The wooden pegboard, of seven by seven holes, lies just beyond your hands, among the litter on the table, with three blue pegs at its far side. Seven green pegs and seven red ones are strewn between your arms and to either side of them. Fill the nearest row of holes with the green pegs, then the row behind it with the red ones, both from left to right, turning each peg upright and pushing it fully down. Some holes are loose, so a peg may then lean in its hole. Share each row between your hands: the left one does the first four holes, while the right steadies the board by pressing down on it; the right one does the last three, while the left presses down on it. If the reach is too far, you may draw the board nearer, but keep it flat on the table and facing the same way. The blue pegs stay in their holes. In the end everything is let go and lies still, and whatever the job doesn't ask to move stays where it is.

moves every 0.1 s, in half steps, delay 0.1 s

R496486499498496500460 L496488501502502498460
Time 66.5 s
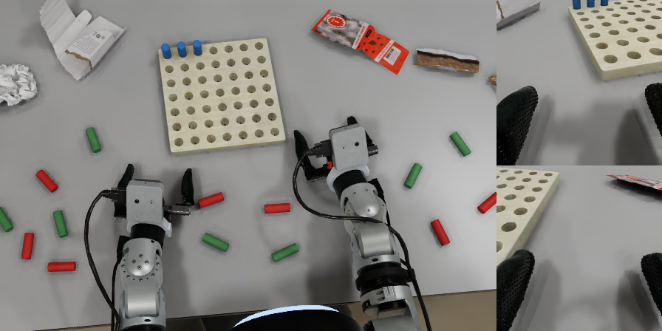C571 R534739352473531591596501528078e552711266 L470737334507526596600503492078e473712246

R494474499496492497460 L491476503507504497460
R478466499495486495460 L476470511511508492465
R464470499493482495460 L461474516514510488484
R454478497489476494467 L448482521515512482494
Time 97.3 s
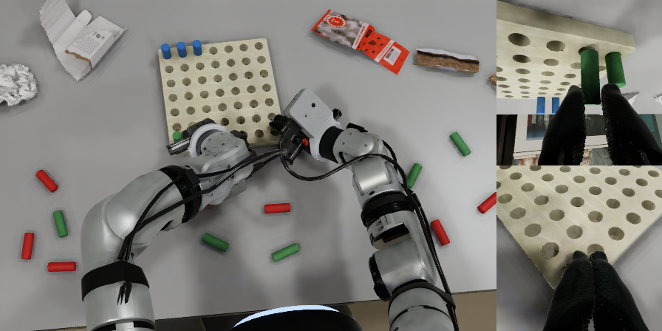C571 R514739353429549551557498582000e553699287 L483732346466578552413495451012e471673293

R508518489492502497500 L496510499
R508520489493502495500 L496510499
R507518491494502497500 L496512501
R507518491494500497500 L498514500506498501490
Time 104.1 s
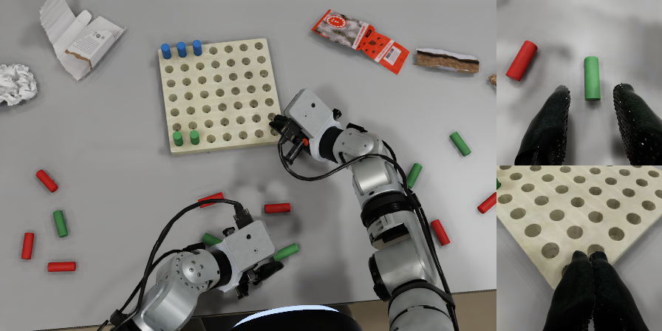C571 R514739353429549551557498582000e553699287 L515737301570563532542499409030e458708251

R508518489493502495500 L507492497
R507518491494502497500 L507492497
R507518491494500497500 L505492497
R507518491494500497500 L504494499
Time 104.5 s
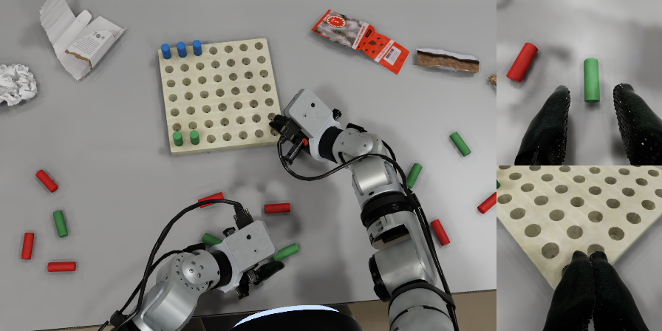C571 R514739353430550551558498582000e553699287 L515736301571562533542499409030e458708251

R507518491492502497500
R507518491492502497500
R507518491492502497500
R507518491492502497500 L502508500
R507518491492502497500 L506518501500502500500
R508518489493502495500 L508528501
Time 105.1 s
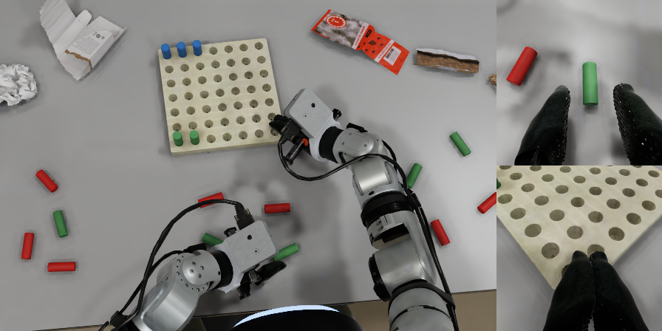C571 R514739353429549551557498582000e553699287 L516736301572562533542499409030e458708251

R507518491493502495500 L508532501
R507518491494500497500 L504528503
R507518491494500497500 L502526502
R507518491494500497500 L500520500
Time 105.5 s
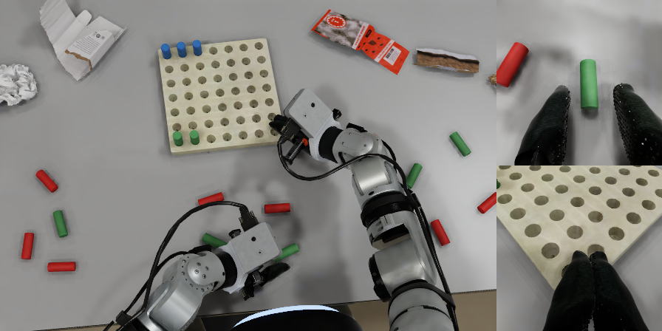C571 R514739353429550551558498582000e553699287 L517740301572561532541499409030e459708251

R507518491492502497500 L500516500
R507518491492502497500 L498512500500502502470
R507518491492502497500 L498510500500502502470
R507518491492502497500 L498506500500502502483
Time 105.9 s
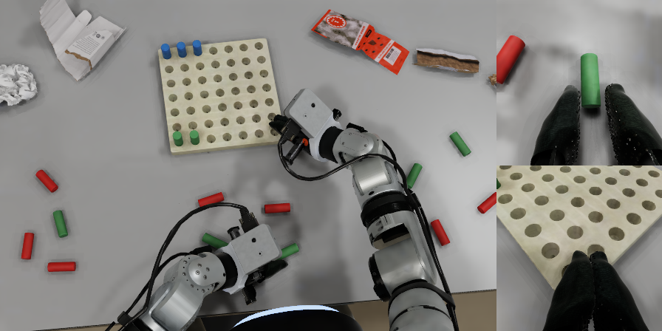C571 R514739353429549551557498582000e553699287 L517742302572561532541499409015e460708250

R507518491492502497500 L498506500500500502489
R507518491493502495500 L498504500500500502489
R507518491493502495500 L498502500500500502489
R507518491494502497500 L500490500
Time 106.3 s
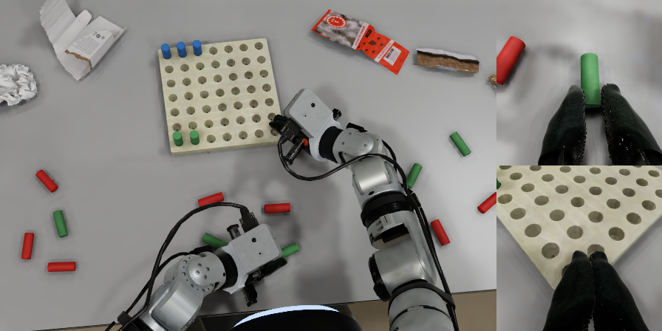C571 R514739353429550551558499582000e553699287 L517742302572561532541499409012e460708251

R507518491494500497500 L502476500
R508518489494500497500 L513458506
R508518489494500497500 L525444512
R507518491494502497500 L519460511
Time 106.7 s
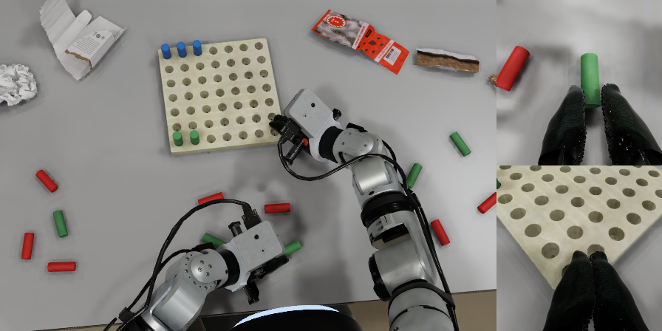C571 R514739353429549551557498582000e553699287 L518738302572562532541499409012e460708252

R507518491492502497500 L508482503
R507518491492502497500 L500496498
R508520489492502497500
R507518491494502497500 L502496500
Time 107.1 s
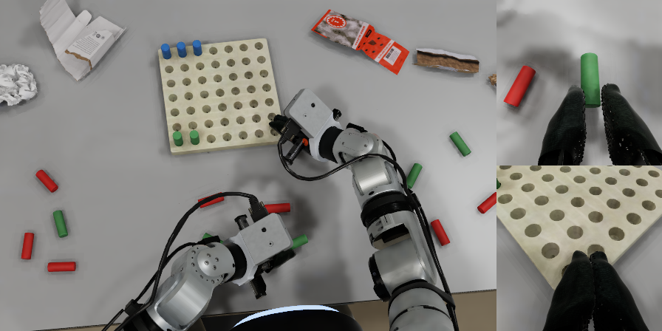C571 R514739353429549551557498582000e553699287 L520735303571562532541499409012e462709255

R507518491494500497500
R508520489492500497500
R508520489493502495500
R508518489493502495500
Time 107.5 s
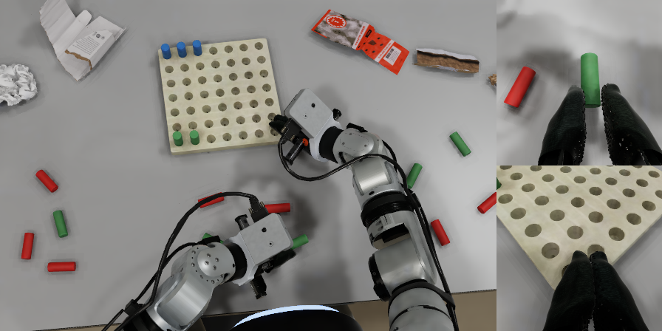C571 R514739353429549551557498582000e553699287 L520735303572562532541499409012e462709255

R507518491492502497500
R507518491494500497500
R507518491494500497500
R507518491494502497500
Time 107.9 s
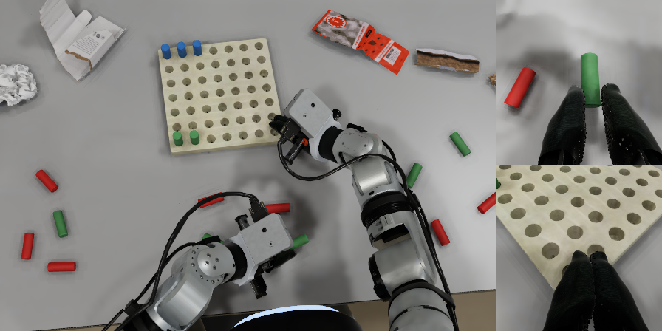C571 R514739353429549551558498582000e553699287 L520735303572562532541499409012e462708255

R507518491492502497500
R507518491492502497500
R508520489492500497500 L500500500532530515490
R507518491492502497500 L500498502566558532490
R507518491492502497500 L500502498591578542490
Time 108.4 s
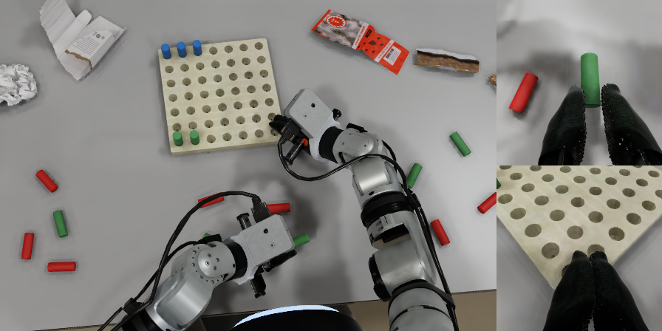C571 R514739353429549551557498582000e553699287 L520734304572562532533511406012e460707256

R507518491493502495500 L507504491595584542490
R508520489493502495500 L507506491595584542490
R507518491494502497500 L507506491595586544490
R507518491494500497500 L495504503568560544490
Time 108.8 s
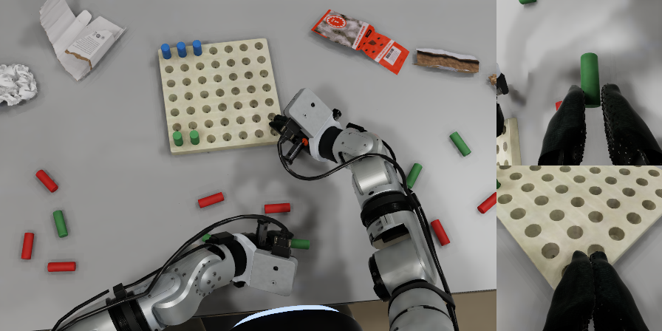C571 R514739353430550551558499582000e553699287 L521733303571562532479563425012e451700262

R507518491494500497500 L484500516544532543490
R507518491492500497500 L468490542530510543490
R507518491492502497500 L459482559526506542490
R507518491492502497500 L449480569524506542490
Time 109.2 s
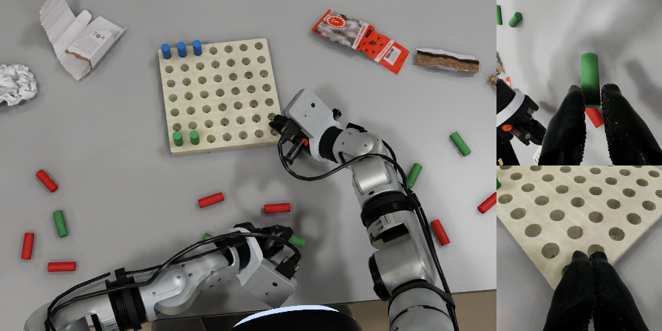C571 R514739353429549550557498582000e553699287 L519732307562570535447570452012e450695269

R507518491494502497500 L445484573520506541490
R508518489494502497500 L455492556514502530490
R508518489494502497500 L455492558514504530490
R508520489492502497500 L450488567515504535490
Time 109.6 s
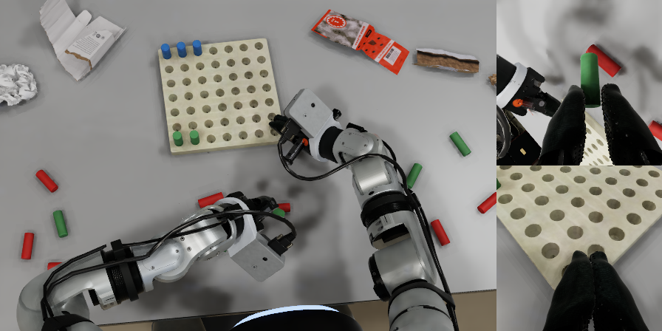C571 R514739353429549551557498582000e553699287 L512729316548578540431562463012e450688275

R507518491492500497500 L457488558514502528490
R507520491492500497500 L455490556512504530490
R507520491493500495500 L450488563513506534490
R507518491493502495500 L459488557512504528490
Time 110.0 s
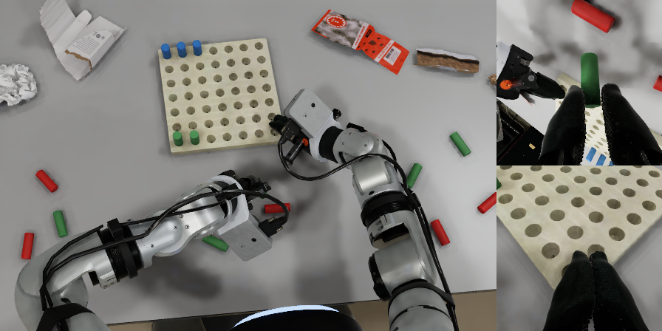C571 R514739353429549550557498582000e553699287 L506728325536583543419551471012e450683279

R508518489493502495500 L458492554510504530490
R508518489494502497500 L453488560511506534490
R507518491494502497500 L447484571512510544490
R509518491494502497500 L446488565509510546490
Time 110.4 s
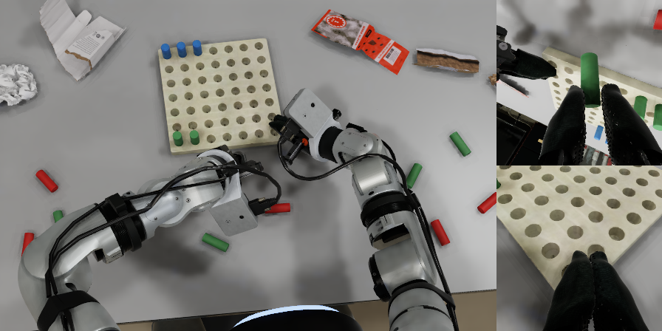C571 R514739353430550551558498582000e553699287 L500726333523586547409535479012e453678284

R507518491494500497500 L451492555508510542490
R507518491494500497500 L452494552506508539490
R507520491492502497500 L459496544505506531490
R507518491492502497500 L463496543506504527490
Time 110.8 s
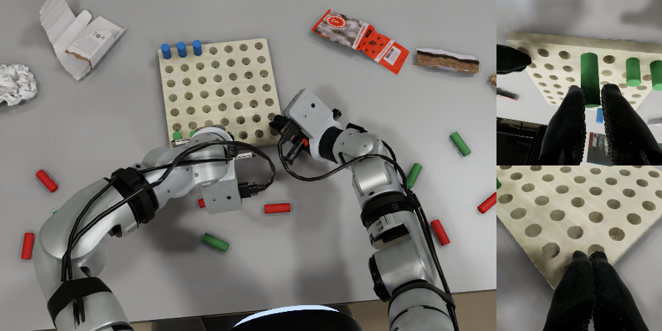C571 R514739353429549551557498582000e553699287 L495727340506588548401513490012e458673289

R507518491492502497500 L471494532506500517490
R508520489492502497500 L478498527504500511490
R507518491493502495500 L478500523505498509490
R507518491493502495500 L485496522505498507490
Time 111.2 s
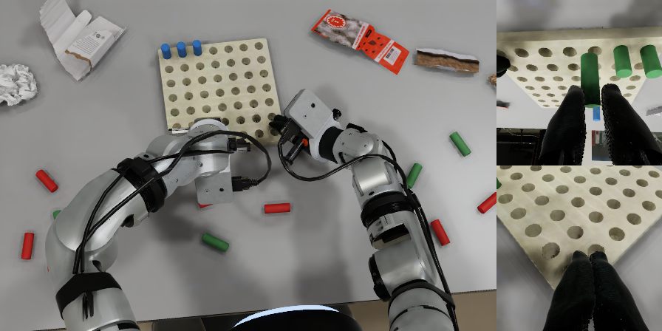C571 R514739353429549551557498582000e553699287 L492728343499588548400503493012e461672290

R508518489492500497500 L487496520505496505490
R507518491494500497500 L487498518506496501490
R507518491494502497500 L489498517506496501490
R507518491492502497500 L488500514506494501490
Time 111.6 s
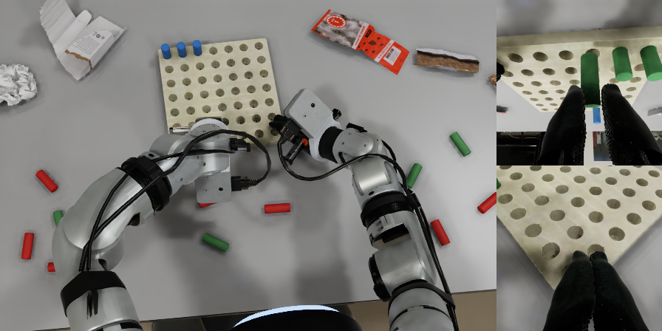C571 R514739353429549551557498582000e553699287 L491730344497588548400500494012e463673291

R507518491492502497500 L488500514506494501490
R508520489492500497500 L488500514504494501490
R507518491492502497500 L488498514504496501490
R507518491492502497500 L490496515504496499490
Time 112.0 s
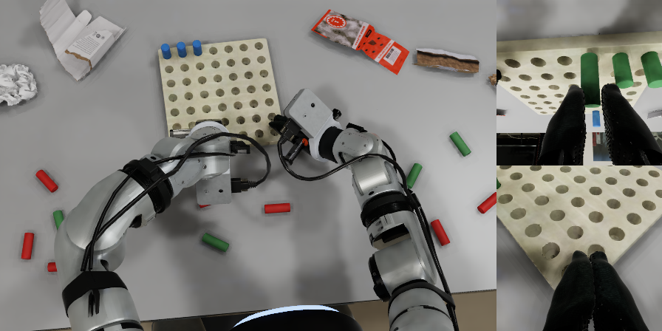C571 R514739353429549551557498582000e553699287 L491732344497587549400500494012e463674291

R507518491494502497500 L488494512504496499490
R507518491494502497500 L488490512504494501490
R508518489494500497500 L488490514504494501490
R508520489492500497500 L488490514504494501490
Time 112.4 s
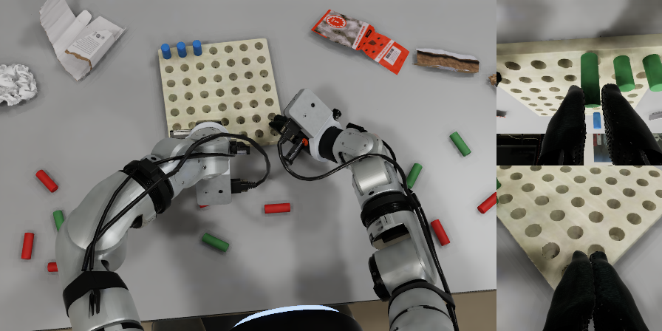C571 R514739353429549551557498582000e553699287 L491732344498587549400500494012e463674291

R508520489492502497500 L490490513504496499490
R507520491492502497500 L492490511
R507518491493502495500 L495490509
R508520489493502495500 L499494506
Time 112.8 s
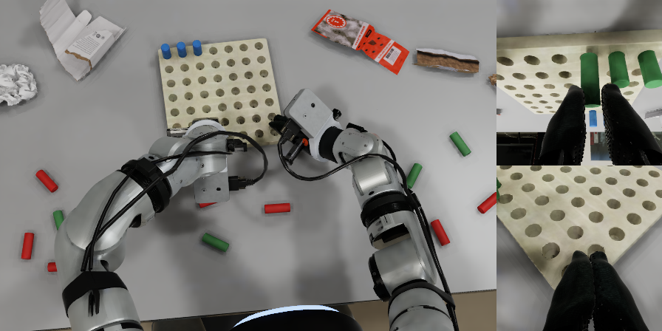C571 R514739353429549551557498582000e553699287 L490732345497587549400500493012e463674291

R508518489492502497500 L499496504
R507518491494500497500
R507518491494500497500
R507518491494500497500
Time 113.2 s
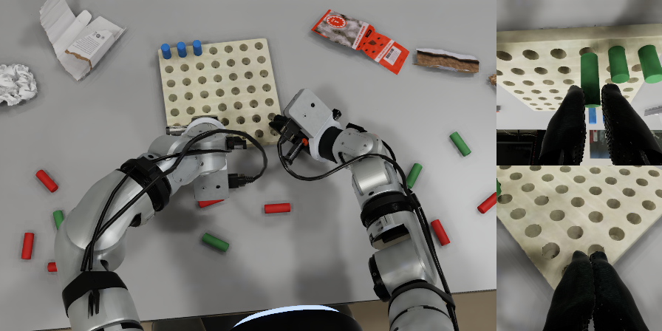C571 R514739353429550551558498582000e553699287 L490731346497587550400501492012e463674291

R509518491492502497500
R509518491492502497500
R507518491492502497500 L500504500
R507518491493502495500 L502510502
R508520489493502495500 L500512502
R507518491492502497500 L500516498
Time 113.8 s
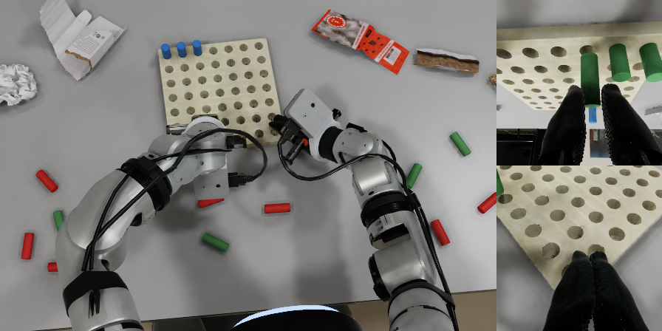C571 R514739353429550551557498582000e553699287 L490731347497586551400501492012e464674291

R507518491494500497500 L497516495
R509518491494500497500 L499516496
R507518491494502497500 L500514498
R509518491492502497500 L500512498
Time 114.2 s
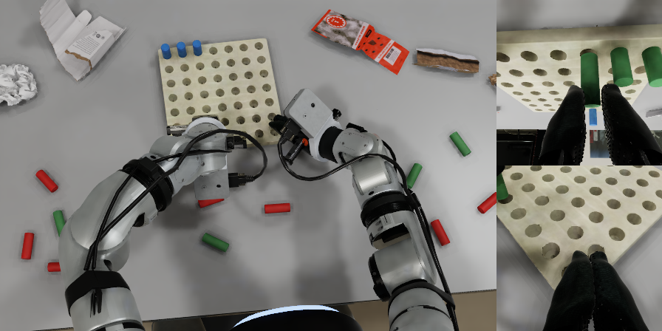C571 R514739353429549551557498582000e553699287 L490733347497586551400501492012e464675291

R507518491492502497500 L498512498
R508520489493502495500 L498514498
R507518491493502495500 L499516496506500503490
R507518491492502497500 L499518494514500504490
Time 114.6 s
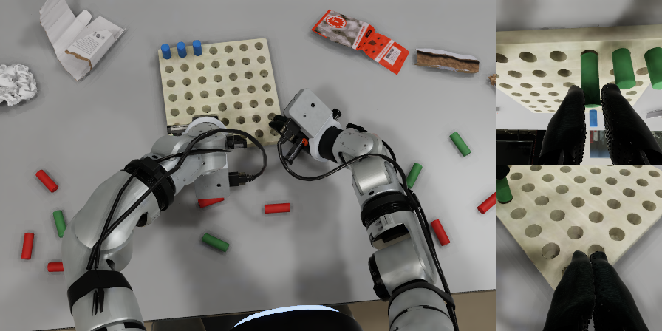C571 R514739353429550551558498582000e553699287 L490734348497586551400501492012e465676291

R507518491494500497500 L501518494521500505490
R507518491494500497500 L503516494525502506490
R508520489494500497500 L503510494518502505490
R507518491492502497500 L503504496508502501490
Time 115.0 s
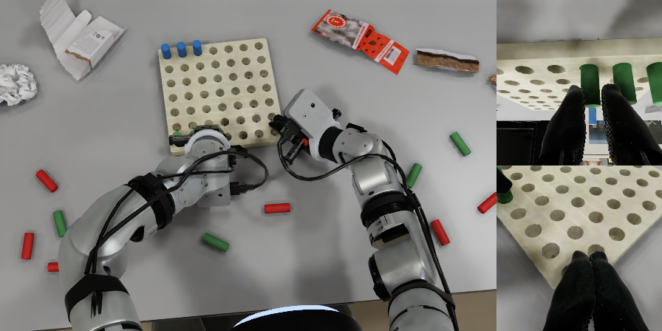C571 R514739353429549551557498582000e553699287 L490736347495579561400500492012e463679289

R507518491492502497500 L501504496
R510520489493502495500 L499506496
R508518489493502495500 L499506496
R507518491492502497500 L497506495
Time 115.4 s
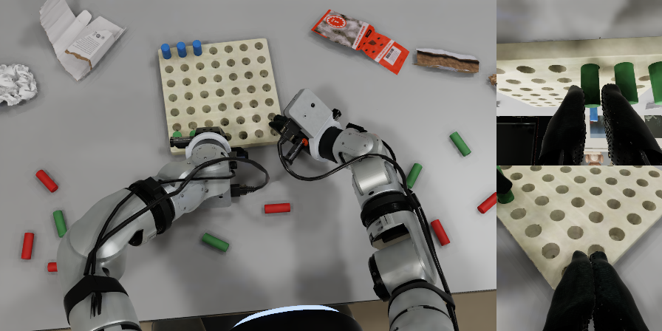C571 R514739353429549551558498582000e553699287 L490736347495578563400500492012e462680289

R509518491494500497500 L499504496
R509518491494500497500 L501504496
R507518491494502497500 L500502498
R509518491493502495500 L500502498
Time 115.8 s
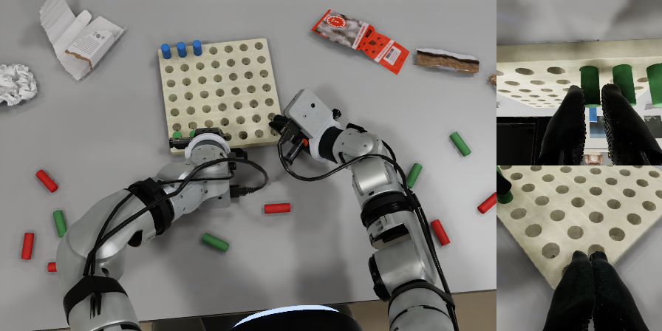C571 R514739353429549551557498582000e553699287 L490736347495578563400500492012e462680288

R507518491492502497500
R508520489492500497500
R509518491494502497500
R507518491492502497500 L500500498500500500514
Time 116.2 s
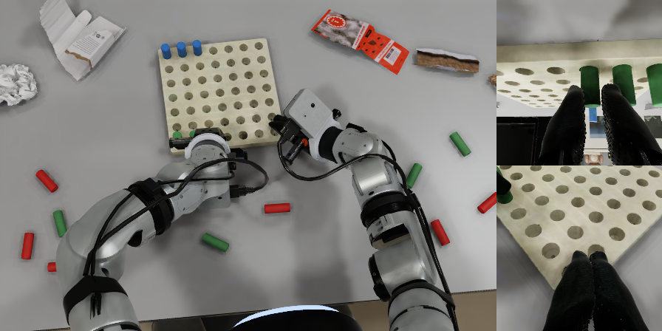C571 R514739353429549551557498582000e553699287 L490736347495578563400500492012e462680288

R507518491492502497500 L500498500500500500506
R508520489493502495500 L500490500
R507518491493502495500 L499480504
R507518491492500497500 L501466504
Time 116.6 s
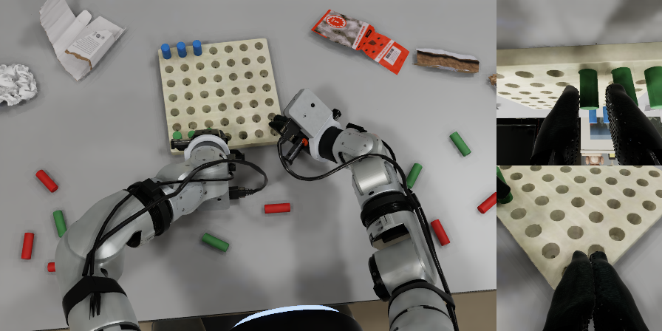C571 R514739353429550551558498582000e553699287 L489736346495578562400499493018e462680288

R509518491494500497500 L505456505
R509518491494500497500 L498458500501494492500
R509518491494502497500 L493464495502488486500
R509518491494502497500 L472472484506478475500
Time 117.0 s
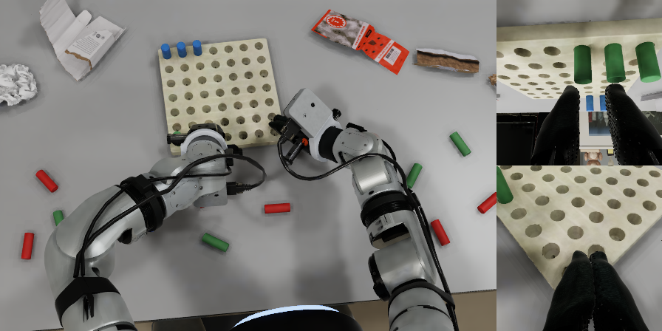C571 R514739353429550550557499582000e553699287 L488731346494578562400500491018e459677288

R509518491495502495500 L459480474507470467500
R508520489493502495500 L448484466508466463500
R508520489492502497500 L452482467508466461500
R509518491494502497500 L449484464508466461500
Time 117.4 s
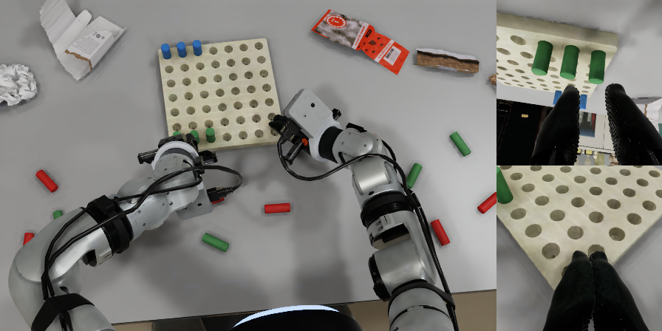C571 R514739353429550551557498582000e553699287 L478730340495578562405515473018e449678281

R509518491494502497500 L449486464508466463500
R507518491494500497500 L447486462508466463500
R508518489492500497500 L447488462510466463500
R508520489492502497500 L467486477508476475500
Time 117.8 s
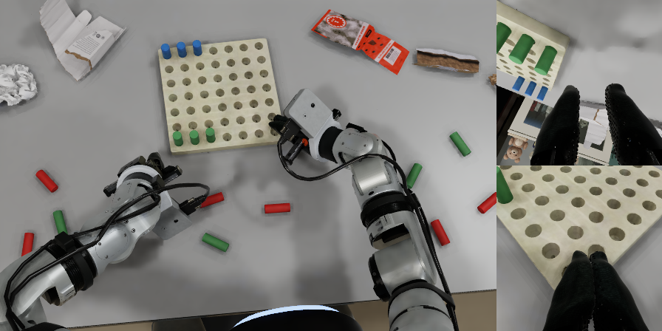C571 R514739353429549551557498582000e553699287 L467730332497578563418534454018e440679270

R509518491493502495500 L469488477508476475500
R509518491492502497500 L460492470506474473500
R508520489494502497500 L458496471505476479500
R509518491494502497500 L462492472507476477500
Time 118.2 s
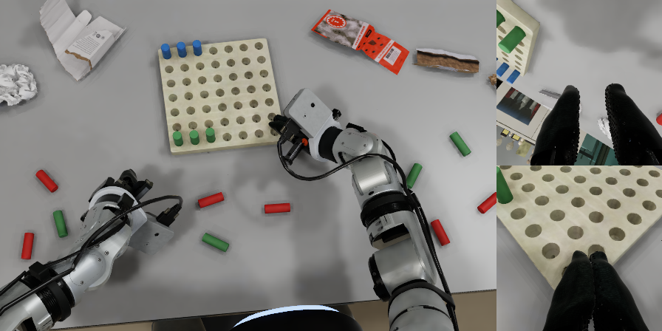C571 R514739353429550551557498582000e553699287 L459730325497577564431545443018e436678261

R507518491494500497500 L459494466506472475500
R508520489493500495500 L456496467505474479500
R508520489493502495500 L464494470506472477500
R509518491492502497500 L461498466506468473500
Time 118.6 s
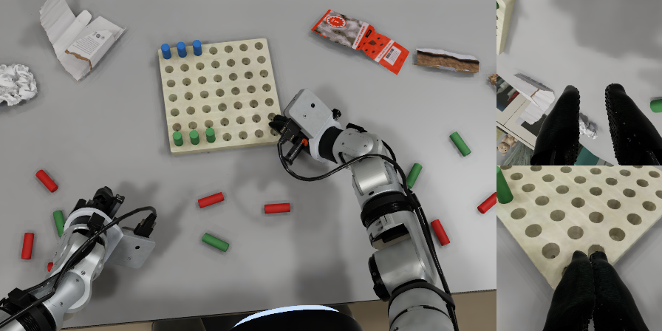C571 R514739353429549551557498582000e553699287 L452731319497576565446554435018e433675253

R509518491492502497500 L454500459504462470500
R509518491494500497500 L461498466506460471500
R507518491494502497500 L468498473508458471500
R509520491492502497500 L470498473506458471500
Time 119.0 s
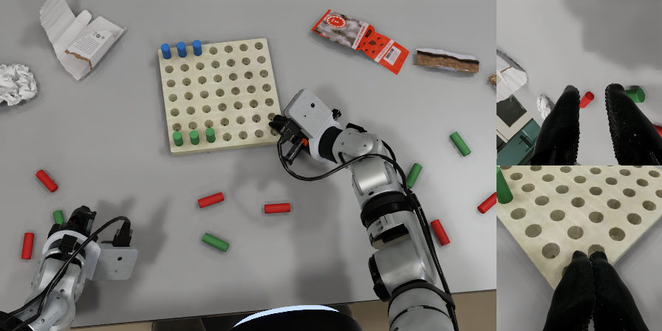C571 R514739353429549551557498582000e553699287 L444732312496576565471561427018e432672247

R509518491492502497500 L473498478506458473500
R508520489493502495500 L477498480506458475500
R508520489493502495500 L485500490505470482500
R507518491492502497500 L487500490505470482500
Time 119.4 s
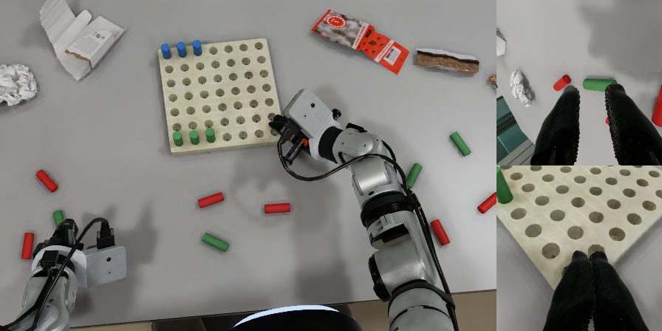C571 R514739353429549551558498582000e553699287 L440732308492575566499566425018e432671244

R509518491492500497500 L487500490505468482500
R509518491494500497500 L490502488502472484500
R507520491494502497500 L491502491504470484500
R507518491494502497500 L489502490505466481500
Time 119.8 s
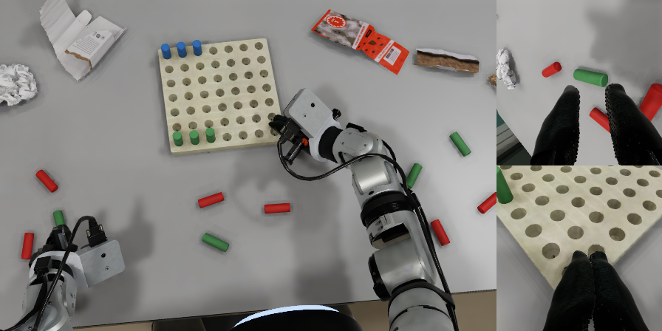C571 R514739353429550550557498582000e553699287 L438732306488574566517567428018e432672243

R509518491492502497500 L490504488507458477500
R508520489492502497500 L487502490507456479500
R508520489492502497500 L491502495509454479500
R507518491495502495500 L489502494509454481500
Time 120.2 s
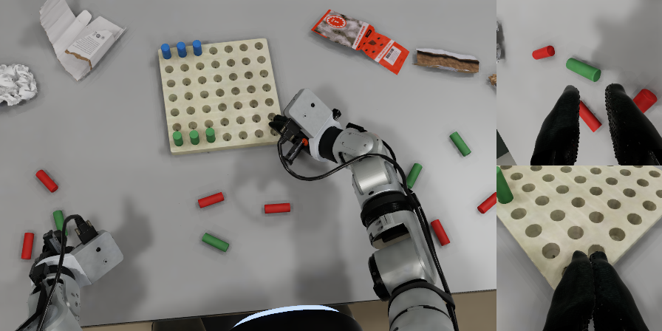C571 R514739353429549550557498582000e553699287 L437733305482574565542566437018e433676241

R508518489492500497500 L493502495515436456500
R508518489492500497500 L492500497522418434500
R509518491494502497500 L492494499530406418500
R509518491494502497500 L486488502532402418500
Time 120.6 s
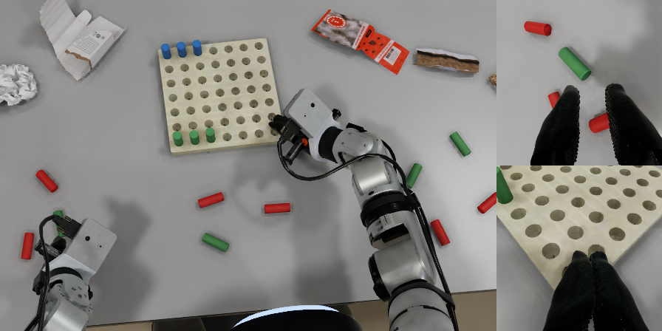C571 R514739353429550550557498582000e553699287 L438735304479574564579551467018e438686238

R507518491494502497500 L484490500531402416513
R507520491492502497500 L486492498531402416513
R507518491492500497500 L487496492518436446508
R508520489492500497500 L491496493508472475500
